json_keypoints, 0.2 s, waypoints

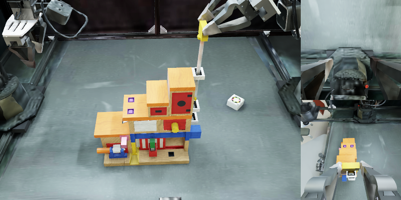R -111 -87 344, -2 72 -70, 100 1 -2, 33. L -5 317 209, 0 0 -100, -100 0 0, 59. Camera -562 8 586, 72 3 -70, 1 -100 -3
{"right": {"points": [-108.1, -172.8, 428.0, -137.7, -87.3, 344.7, -84.3, -86.6, 343.7]}, "left": {"points": [-4.1, 317.2, 329.4, -44.0, 316.6, 209.6, 35.0, 316.9, 209.3]}}

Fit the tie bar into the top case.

{"right": {"points": [-108.3, -172.9, 421.0, -121.0, -87.1, 337.4, -101.0, -87.0, 337.0]}, "left": {"points": [-4.0, 317.0, 329.3, -44.2, 316.7, 209.5, 35.2, 317.0, 209.2]}}
